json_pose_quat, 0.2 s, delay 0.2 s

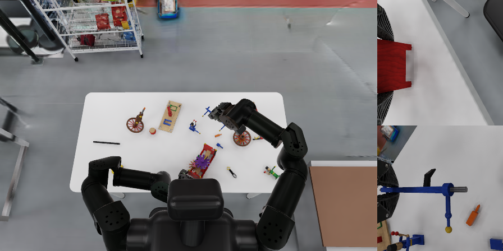R 600 -105 111, 40 28 -87, -72 69 -11, 8. L 274 -15 37, 43 -25 -87, 50 86 0, 74. Camera 29 1 1346, 37 1 -93, 1 -100 -1
{"right": {"position": [0.600, -0.105, 0.111], "rotation": [0.247, -0.391, 0.885, 0.047], "gripper": 0.008}, "left": {"position": [0.274, -0.015, 0.037], "rotation": [0.251, 0.253, 0.932, -0.066], "gripper": 0.074}}

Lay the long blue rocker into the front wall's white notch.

{"right": {"position": [0.555, -0.099, 0.139], "rotation": [0.231, -0.521, 0.817, 0.086], "gripper": 0.000}, "left": {"position": [0.273, -0.015, 0.037], "rotation": [0.252, 0.252, 0.932, -0.066], "gripper": 0.033}}
